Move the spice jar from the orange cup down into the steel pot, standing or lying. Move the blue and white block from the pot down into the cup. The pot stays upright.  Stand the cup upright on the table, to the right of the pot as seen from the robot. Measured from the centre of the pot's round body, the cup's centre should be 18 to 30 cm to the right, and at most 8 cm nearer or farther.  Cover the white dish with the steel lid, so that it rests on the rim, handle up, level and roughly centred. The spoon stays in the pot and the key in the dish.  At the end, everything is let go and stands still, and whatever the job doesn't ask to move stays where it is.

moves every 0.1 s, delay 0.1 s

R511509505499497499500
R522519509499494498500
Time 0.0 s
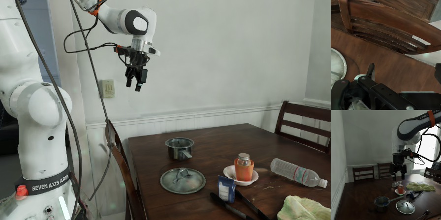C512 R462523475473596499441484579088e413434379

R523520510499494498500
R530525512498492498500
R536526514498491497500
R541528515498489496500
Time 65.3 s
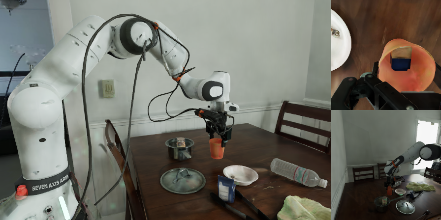C512 R561594474497600500450498586076e472474418

R509512503500498496490
R508509503500498496490
R507508503501499496490
R506508503501499496490
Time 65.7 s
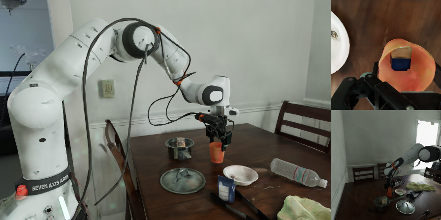C512 R561599473497600499449499586076e473477418

R505509502501499496490
R505510502501499497490
R505507502501499497490
R505504502501499497490
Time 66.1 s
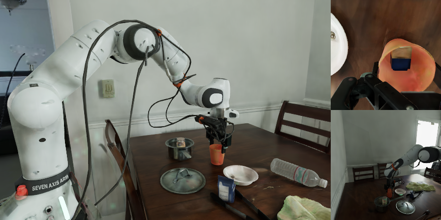C512 R561602473497600499449499586076e474478419

R506501503501499496490
R506500503501499496490
R506499503501499496490
R506499503501499497490
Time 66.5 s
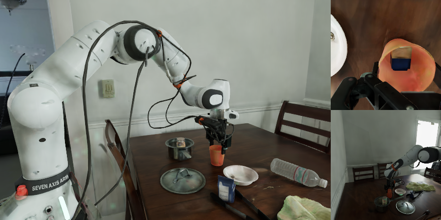C512 R561602473497600499449499586076e474479419

R504500502
R502500500
hold
hold
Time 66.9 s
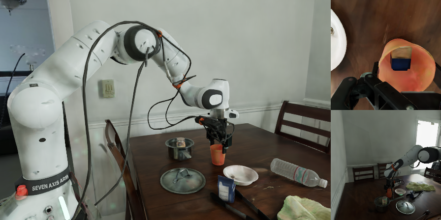C512 R563602474500600500448500586076e474479419

hold
hold
hold
hold
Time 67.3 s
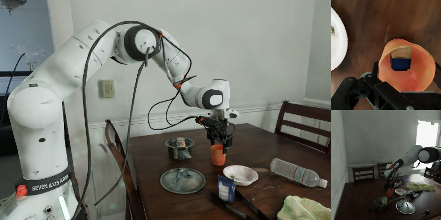C512 R563602474500600500448500586076e474479419

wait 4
R500499500500500500514
R500499500500500500512
R500499500500500500512
R499499500500500500506
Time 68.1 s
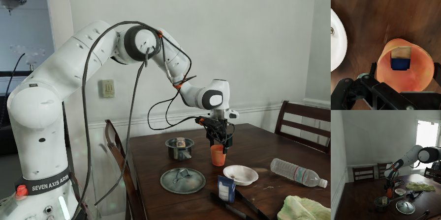C512 R563602474500600500448500586085e474479419

hold
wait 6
R498487498
R496475497
R496462497
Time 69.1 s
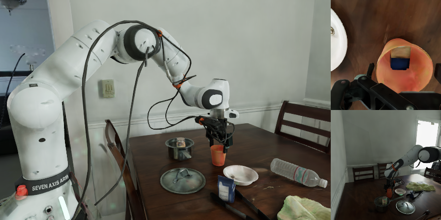C512 R563601474500600500448500586088e474478418

R495453496500500499500
R483449487501500498500
R471449478501500496500
R460465470502500496500
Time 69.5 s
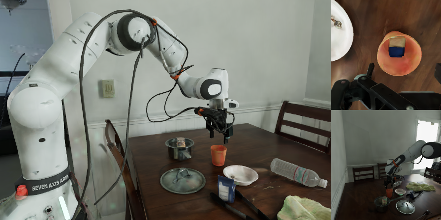C512 R562588474503600503448499585088e469470415

R454481466502500495500
R454494465502500496500
R454501465501500496500
R455502466502500496500
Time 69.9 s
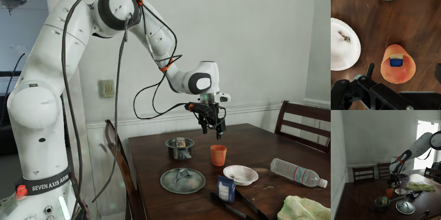C512 R552582466508600505448500586088e460456409

R456501467502500496500
R466498474501500497500
R467497475502499497500
R467496474502499496500
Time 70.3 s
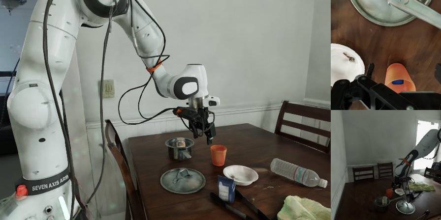C512 R540583457511599507449500586088e453449404

R464497472502499495500
R471497477502499497500
R470497476502499497500
R470496475502499496500
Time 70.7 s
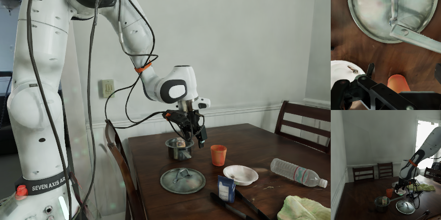C512 R530584450514599509449500586088e446444400

R469497474502499496500
R473497477502499496500
R478498479502499497460
R483499483502499497460
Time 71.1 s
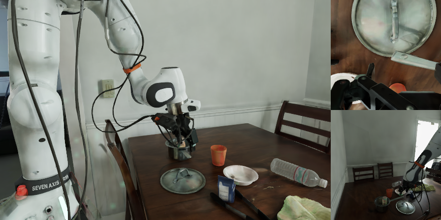C512 R520584444518598510449500586087e440441396

R487501485502499497460
R490501487502499498461
R493501489501499498471
R496500492501500498480
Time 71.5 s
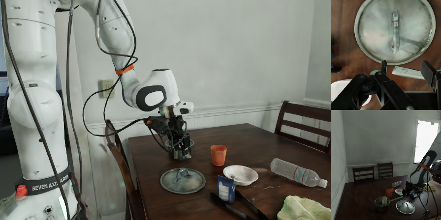C512 R515585439520597512449500586051e437439394

R498500494501500498490
R499500494
R499500494
R500500495
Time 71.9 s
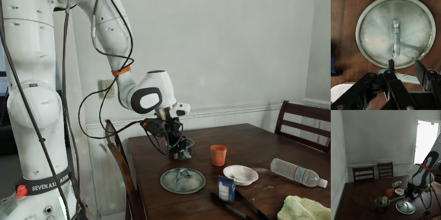C512 R512586437521597512449500586036e436439393

R502499497
R504498498
R506498499
R507497500
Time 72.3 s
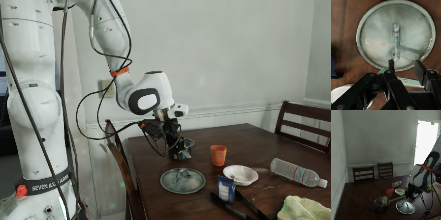C512 R510587436521597512449500586036e436439392

R507498500
R507498500
R506498500
R506499500
R505499501
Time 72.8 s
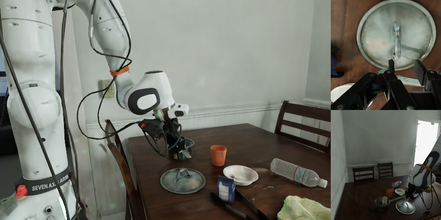C512 R511586436522597513448500586036e435438392

R504500501
R503501500
hold
R500502500
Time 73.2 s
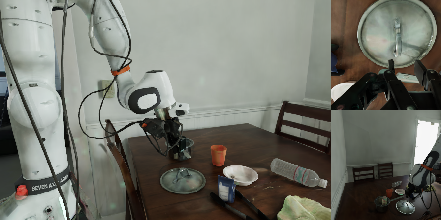C512 R512586436522597513448500586036e435438392

R500502500
R500502500
R499502500
R499502500
R499502500
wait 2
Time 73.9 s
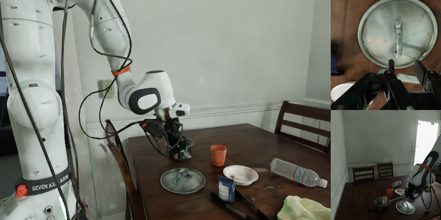C512 R512586436522597513449500586036e436439393

hold
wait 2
R502511503502498498500
R505522505503497496500
R508532506503497495500
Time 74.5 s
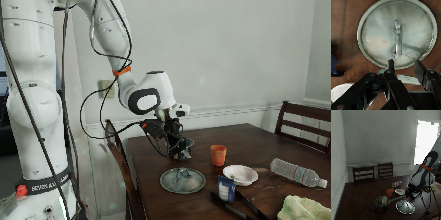C512 R512587437522597514448500585036e437439393

R510539505502497495500
R510531503502498496500
R511528504502500497500
R512523505
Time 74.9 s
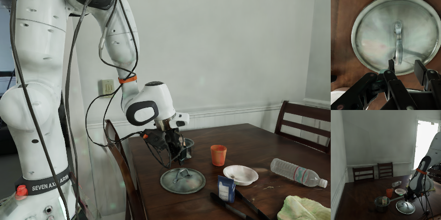C512 R513596438524596516445500584036e447444397

R512520506
R510514506
R508512504
R507510503
